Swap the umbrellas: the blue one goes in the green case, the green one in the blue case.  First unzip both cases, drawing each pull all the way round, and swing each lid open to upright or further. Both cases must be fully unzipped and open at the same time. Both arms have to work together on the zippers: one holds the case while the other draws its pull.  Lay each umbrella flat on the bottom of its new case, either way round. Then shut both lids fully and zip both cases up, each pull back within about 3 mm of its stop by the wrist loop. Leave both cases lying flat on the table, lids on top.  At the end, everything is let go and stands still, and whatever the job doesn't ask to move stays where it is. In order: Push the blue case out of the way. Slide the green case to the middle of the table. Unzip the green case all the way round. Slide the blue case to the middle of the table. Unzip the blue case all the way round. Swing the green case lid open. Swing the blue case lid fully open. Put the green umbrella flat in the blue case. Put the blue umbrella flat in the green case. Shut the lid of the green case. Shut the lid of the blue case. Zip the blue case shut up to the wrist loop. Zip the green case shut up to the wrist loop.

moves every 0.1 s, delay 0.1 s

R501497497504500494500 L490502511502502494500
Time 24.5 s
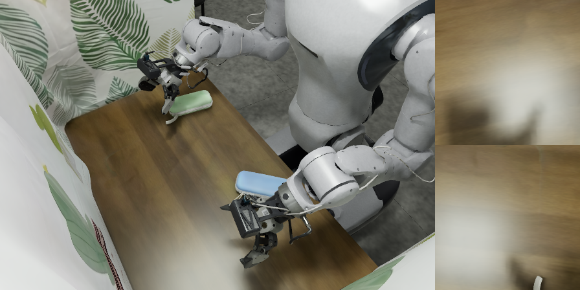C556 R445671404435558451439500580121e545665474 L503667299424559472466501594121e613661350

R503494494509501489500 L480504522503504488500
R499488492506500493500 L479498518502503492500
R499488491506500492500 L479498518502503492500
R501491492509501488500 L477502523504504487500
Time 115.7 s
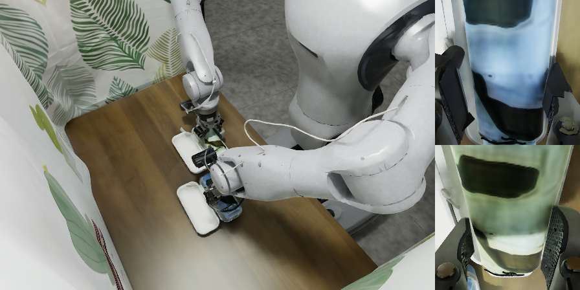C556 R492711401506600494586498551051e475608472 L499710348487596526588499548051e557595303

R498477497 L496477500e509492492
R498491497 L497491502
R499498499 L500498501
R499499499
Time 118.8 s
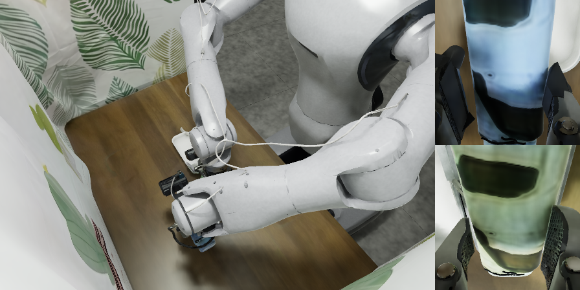C556 R499710349505600493588499548051e488622429 L481699321487596526588499547051e555595305

R501507500
R501508500
R501508501
R502507501 Le496496504
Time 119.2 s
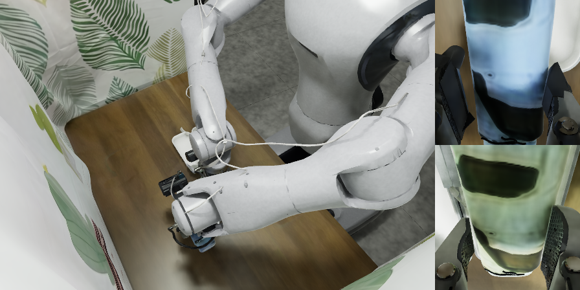C556 R499712349505600493588499548051e489623428 L481699321487596526588500548051e555595305

R502505501 Le496496503
R502503501
R501502501
R501502500
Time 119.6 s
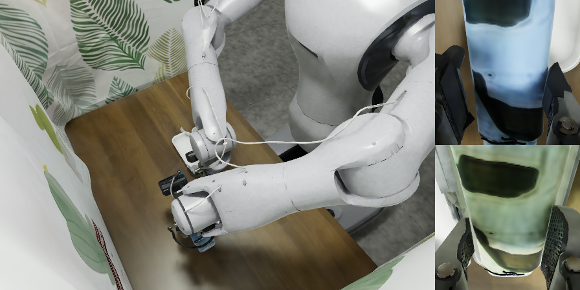C556 R499713349505600493588499548051e489624428 L480699321486596526588500547051e554594306

R501502500
R501502501
hold
hold
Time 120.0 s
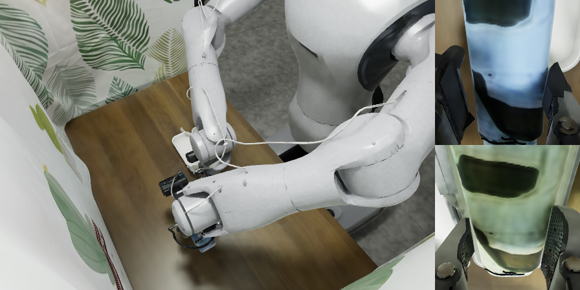C556 R499714349505600493588499548051e489624428 L481699321487596526588499547051e554594306

hold
hold
R500500500500500500532
R500500500500500500532
R500500500500500500522
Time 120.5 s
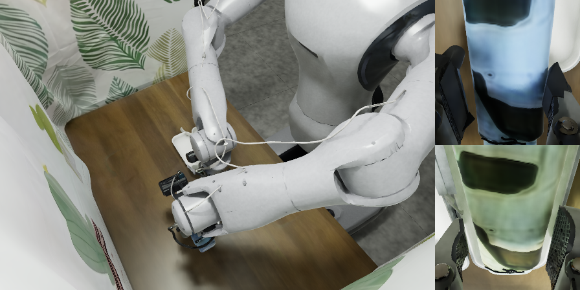C556 R499714349505600493588499548068e489624428 L481699321487596526588500547051e554594306

R500500500500500500505
hold
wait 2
R500485500
R500470500
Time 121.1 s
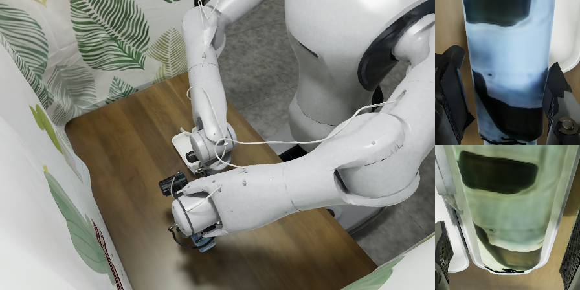C556 R500713349506600493587498548081e489624429 L481699321487596526588500547051e554594306

R498473498
R488484509
R479490522501499501500
R475491525
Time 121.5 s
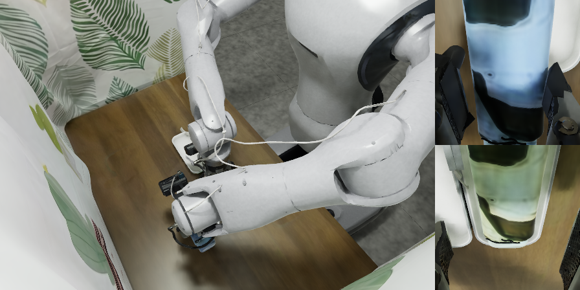C556 R498705352505600493587499549081e485620432 L481699321487596526588500547051e554594306

R476495525501499501500
R476498527
R476499525501499501500 Le496496504
R476499526 Le496496504
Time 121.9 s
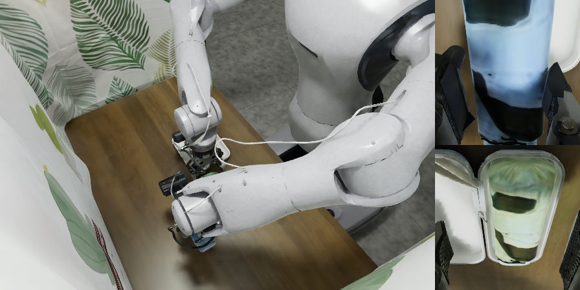C556 R489703362505600495586499551081e481618442 L480699322486596526588499548051e554594306

R475499527501499501500
R476499526501499501500
R477499525501499501500 L503501515
R476499526501499501500 L505502530
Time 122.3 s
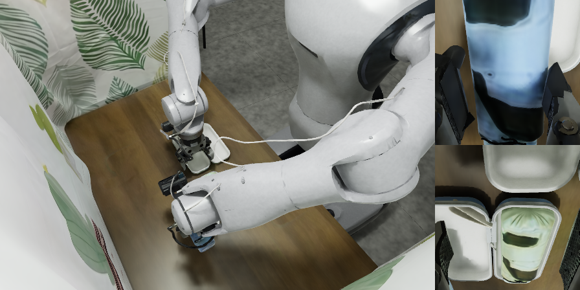C556 R480703372504600496585499553081e478616451 L480699322486596525588500548051e553592306

R476499525501499501500 L505500536
R476499526501499501500 L504499536
R476499527501499501500 L504499536
R477499526501499502500 L505500535
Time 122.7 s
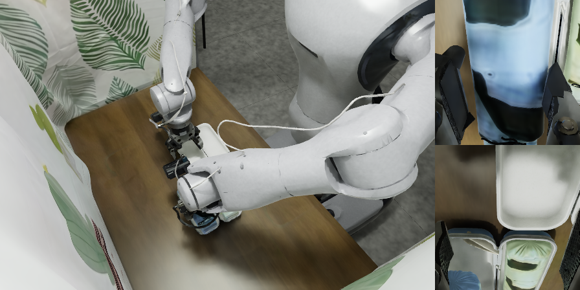C556 R470703384503600497583499555081e476613460 L482700337486596525588500548051e552591308

R476499526501499501500 L505500535501500500490
R476499527501499501500e498488516 L505500536
R475499526501500501500e498487514 L505500535
R475498526502499501500 L505500535e495506505
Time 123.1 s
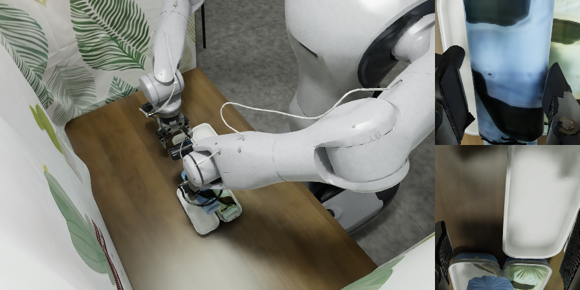C556 R463703393503600498582499557081e476611467 L484700349486596526587500549051e550590310

R474499527502499502500 L505500536500500499490e495507506
R476499526 L507501537
R486499515 L507502537
R494499505e498492500 L507502537
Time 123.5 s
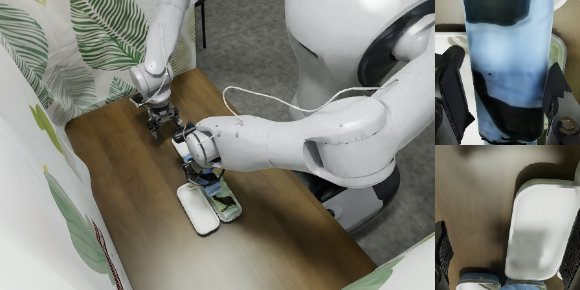C556 R454703403501600500581499559081e476608472 L485700363486596525587500549051e548592313

Re498491497 L507502536501500500490
R497499500 L507502535
R498499499 L508502536
L507502536e493512513
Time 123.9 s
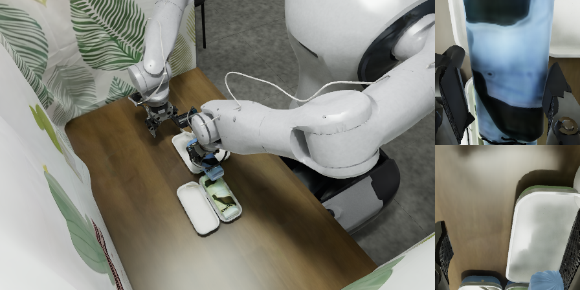C556 R453703403501600500581499558081e475606472 L487700379485596526587500550051e544594319

L507502536500500499490e493514513
L507503538
Re498492497 L507502536
Re498491496 L506511526
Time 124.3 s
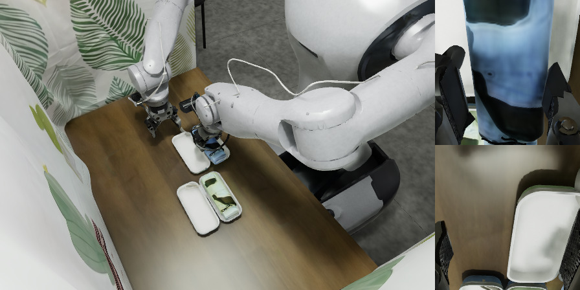C556 R453703403501600500581499558081e475606472 L489700391486596525587500550051e541598324

L504518518
L504519513
L503516511
L502510506
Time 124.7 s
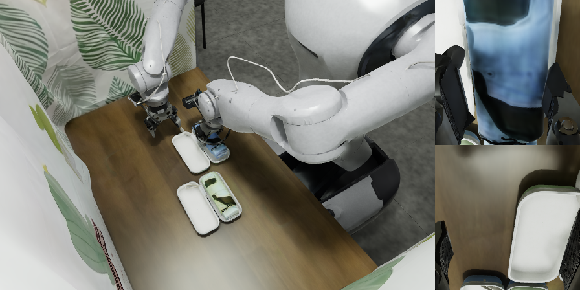C556 R453703403501600500581499558081e475604471 L490705399486596526587499550051e540602329

L502509502
L501510500
Re499492496 L503511500e502510501
Re499491496 L503507501e502508500
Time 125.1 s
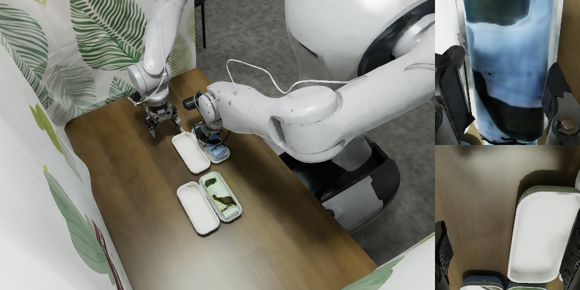C556 R453703403501600500581499558081e475604471 L490708399486596525587500550051e539605331

L503506501
L501507501
L502509501
L503509501
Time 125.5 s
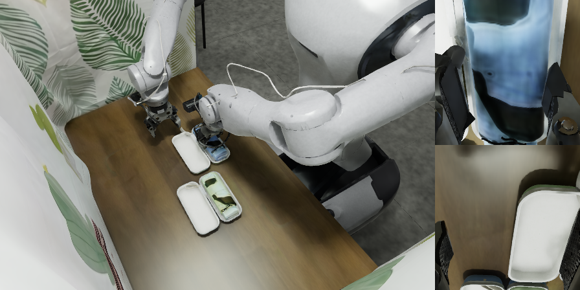C556 R453703403501600500581499558081e474602470 L490711399486596525586500550051e540607331

L503507501
L502504501
Re499494497 L502503501
Re499495498 L503503501
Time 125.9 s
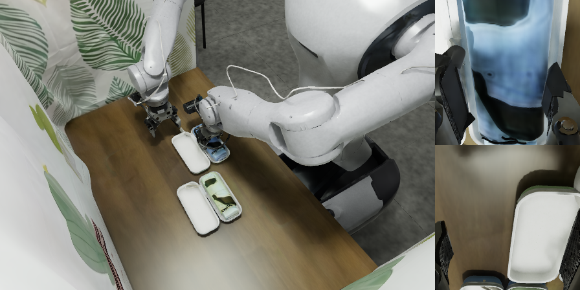C556 R453703403501600500581499558081e474602470 L490712399486596526586499550050e540608332

L503502501
L503502501
L502502501
hold
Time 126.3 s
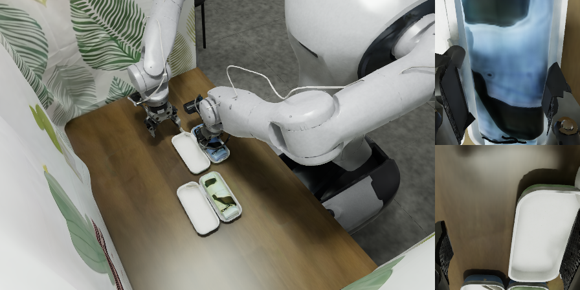C556 R453703403501600500581499558081e474601469 L490712399486596526587499550050e540608332

hold
hold
hold
hold
L501500500500499500532
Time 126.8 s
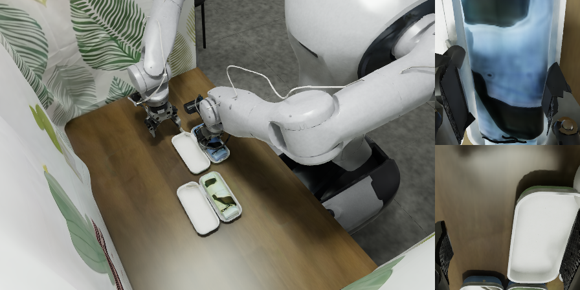C556 R453703403501600500581499558081e474601469 L491713400486596526587499550050e540608332

L501500499500499500532
L499500499500499500523
L498500498500499500506
hold
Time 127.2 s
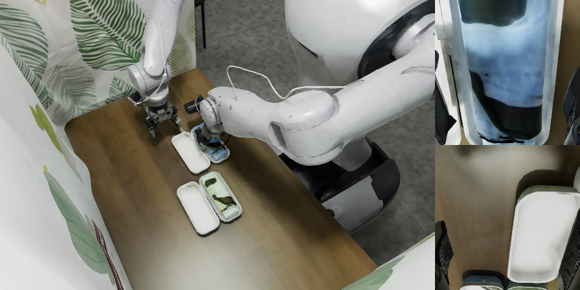C556 R453703403501600500581499558081e474601469 L491713400486596526586499550081e540608332

hold
hold
L500486500
L500472500
L493475486499501501476
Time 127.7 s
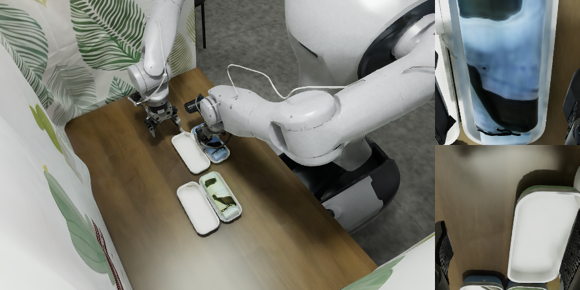C556 R453703403501600500581499558081e474601469 L492710400487596526586498551081e540607330

L490485471499501500476
L490491464498500499486
L490495464498500499500
Re499494497 L489498464498501499500e508501485
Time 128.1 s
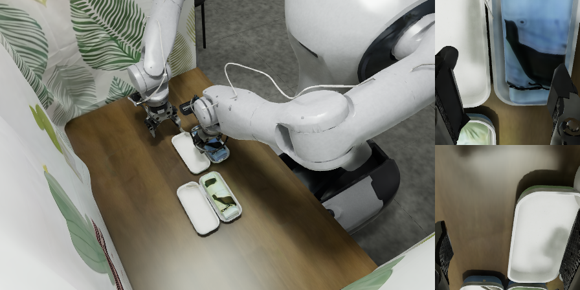C556 R453703403501600500581499558081e474601469 L489704389488596525587498550058e542602325

Re499493496 L489499462e509503486
L490500465500499498500
L490500464499500498500
L489500463
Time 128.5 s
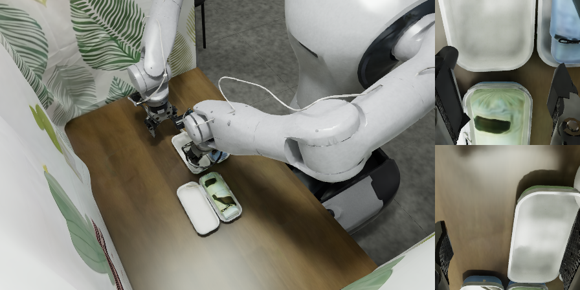C556 R453703403501600500581499558081e474599468 L485704375491597523587496549058e544601319

R508501493501501499476 L489499463498500499500
R514501485501502499476 L490499462
R516501481501501499486 L489499463498500499500
R518503481501501499500 L490500462498501499500
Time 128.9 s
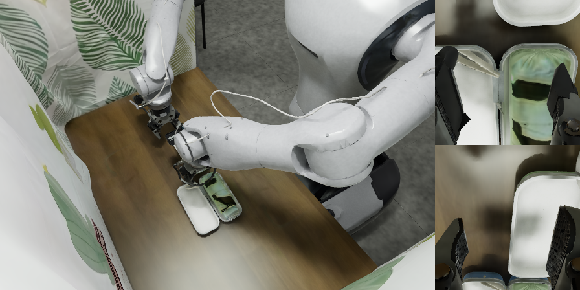C556 R456703400502600501583498556059e474600465 L481704360493597522587495548058e546601317

R517503481501502499500 L489499463498501499500e503506497
R516502482 L490499465e503508498
R510501488500501499500 L494500480
R509502491 L496501484500500499500
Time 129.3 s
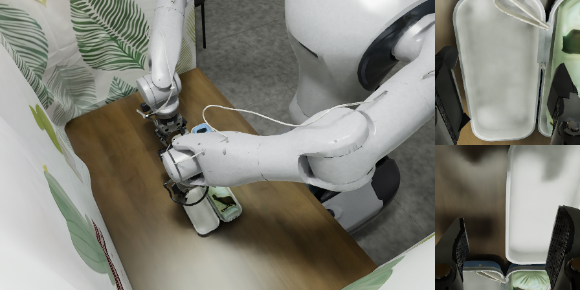C556 R463704392503600502584496554058e474601459 L478704347495598519588495548058e547602316

R507502492501501499500 L496500484
R508501491 L495500483499500499500
R506501492501501500500 L497501487
R506501494e501509498 L497501491
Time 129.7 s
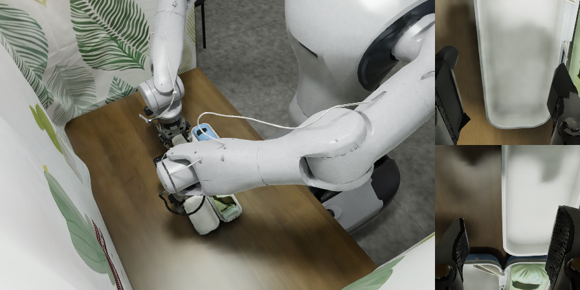C556 R466704389505600503585495553058e474602456 L476704340496598519588494547058e547603316

R505501495e501511501 L498500492
R504502496 L498500493
R503502498 L499501493
R502501497500501500500 L499501494499500499500
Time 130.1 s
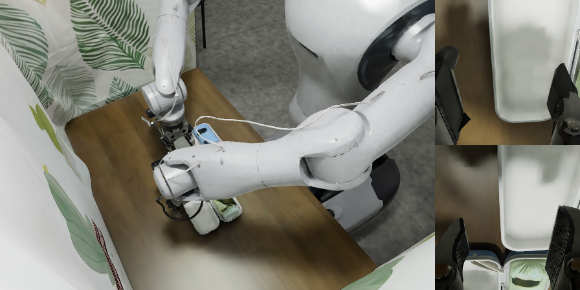C556 R467704387505600503585494553058e475604455 L475704337496598519588494548058e546604317

R503501497 L499500494
R503501498e501510501 L499500496
R502501499e501510502 L500500498
R502502500
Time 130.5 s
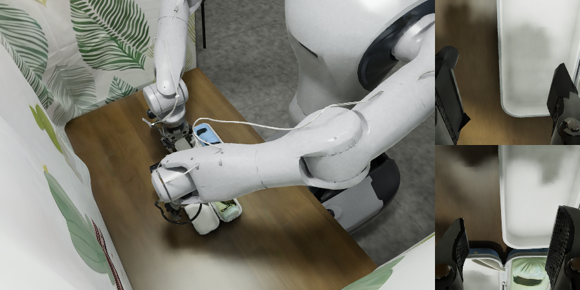C556 R468704386504600503585495552058e475606455 L475704335497598518587494548058e546604318

hold
hold
hold
R499511501500500500470 L500510501500501500469
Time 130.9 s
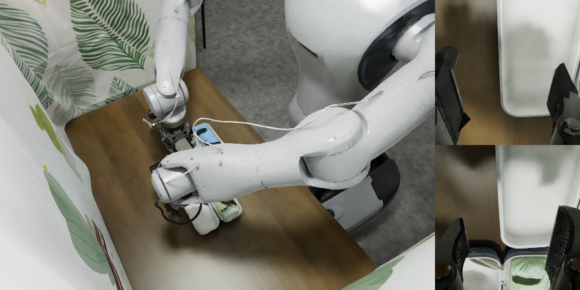C556 R468704386505600503585494552058e475607455 L475704335497598518588494548058e546605318

R499521501501500500470 L500520501500501500469
R502526502501500499482 L502526500500500499482
R503526500 L502525499
R502526501 L502525499
